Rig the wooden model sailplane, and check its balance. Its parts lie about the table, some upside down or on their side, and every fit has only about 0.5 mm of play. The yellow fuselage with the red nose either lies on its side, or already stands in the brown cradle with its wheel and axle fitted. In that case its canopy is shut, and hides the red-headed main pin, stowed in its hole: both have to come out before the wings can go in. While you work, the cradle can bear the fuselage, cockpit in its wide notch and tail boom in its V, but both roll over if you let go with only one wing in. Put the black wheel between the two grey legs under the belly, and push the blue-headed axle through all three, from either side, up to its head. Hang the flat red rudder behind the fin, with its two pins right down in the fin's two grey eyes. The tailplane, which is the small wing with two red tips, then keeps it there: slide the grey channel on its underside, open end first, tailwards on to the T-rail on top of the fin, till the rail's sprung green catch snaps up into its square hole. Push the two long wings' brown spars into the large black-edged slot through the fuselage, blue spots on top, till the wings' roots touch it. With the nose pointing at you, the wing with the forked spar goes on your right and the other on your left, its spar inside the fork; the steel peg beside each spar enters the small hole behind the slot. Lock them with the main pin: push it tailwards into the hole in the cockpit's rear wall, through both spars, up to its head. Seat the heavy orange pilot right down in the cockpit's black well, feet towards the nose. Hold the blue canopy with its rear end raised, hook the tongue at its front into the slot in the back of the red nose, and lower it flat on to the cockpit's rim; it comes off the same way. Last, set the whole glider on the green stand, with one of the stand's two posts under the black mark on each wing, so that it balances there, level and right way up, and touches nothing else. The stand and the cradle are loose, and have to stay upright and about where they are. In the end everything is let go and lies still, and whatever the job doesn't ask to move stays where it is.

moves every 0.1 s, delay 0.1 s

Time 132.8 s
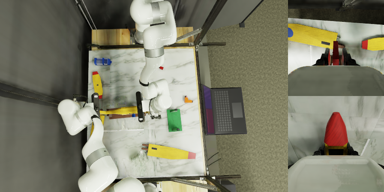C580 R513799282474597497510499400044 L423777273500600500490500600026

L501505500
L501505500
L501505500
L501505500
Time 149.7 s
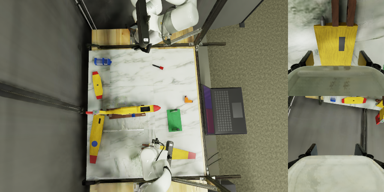C580 R491692352423564505504514401088 L529814214523597496517500598089

R496488501499503505500
R498494500
hold
hold
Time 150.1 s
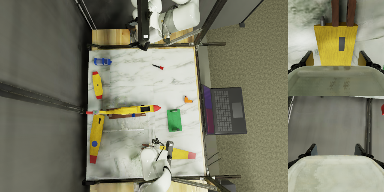C580 R490689352421561507501513401088 L529814214523597496517500598089

hold
L502505500
L503510499
L504512497
L503513497
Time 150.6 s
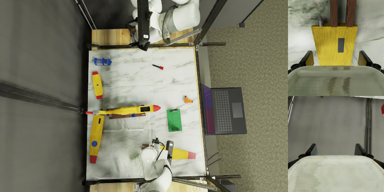C580 R490689352421561507501513401088 L530817214523597497517499599089

L502511498
L502508498
L502503500
hold
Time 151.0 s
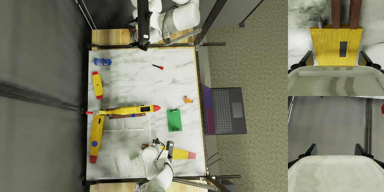C580 R490689352421561507501513401088 L530820213523597496517500598089

hold
hold
L500500500500500501460
L500500500500500501460
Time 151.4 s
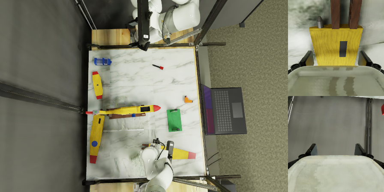C580 R490689352421561507501513401088 L530820213522597496517500599080

L500500500500500500460
L500500500500500500460
L500500500500500500460
L500500500500500500460
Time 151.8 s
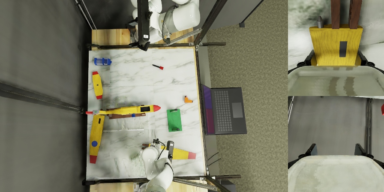C580 R490689352421561507501513401088 L530820213522597496517500598076

L500499500
hold
L500496500
L500493500
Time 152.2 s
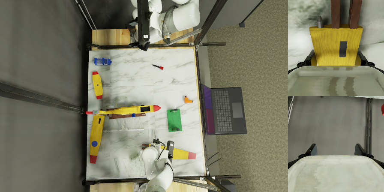C580 R490689352421561507501513401088 L530820213522597495517501598076

L499487502500499499490
L499484504500498498490
L498480510500496495490
L498478514499494493490
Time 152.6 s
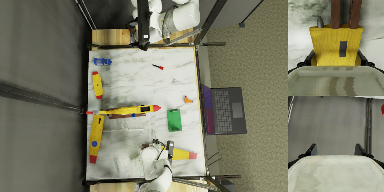C580 R490689352421561507501513401088 L530814214526596494515502599076

L496476522499491490490
L495477525498489487490
L493478527498488486490
L493478526497488486490
